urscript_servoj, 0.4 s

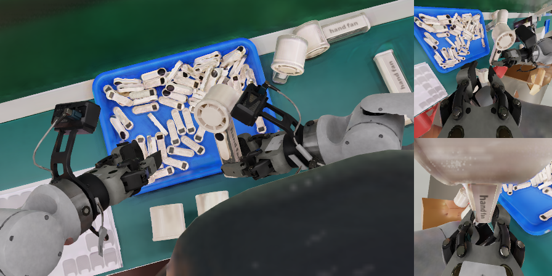R joints -17 -27 -14 -123 11 4 17, 273 -25 162, 13 81 -58, 56 -54 -63, 39. L joints 85 -39 -78 -140 5 31 -58, 299 101 261, 32 -65 -69, -26 -76 59, 21. Camera 183 42 1022, 16 -4 -99, -26 -96 0
servoj([-0.2962, -0.4798, -0.2521, -2.1553, 0.1986, 0.0673, 0.2984]) # right
rq_move(172) # right
servoj([1.4921, -0.6732, -1.3569, -2.4365, 0.0809, 0.5352, -1.0074]) # left
rq_move(211) # left

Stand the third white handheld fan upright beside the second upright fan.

servoj([-0.3697, -0.4310, -0.3290, -2.1135, -0.1112, -0.0982, 0.1195]) # right
rq_move(255) # right
servoj([1.5302, -0.6554, -1.4034, -2.4379, 0.0655, 0.5204, -1.0070]) # left
rq_move(209) # left
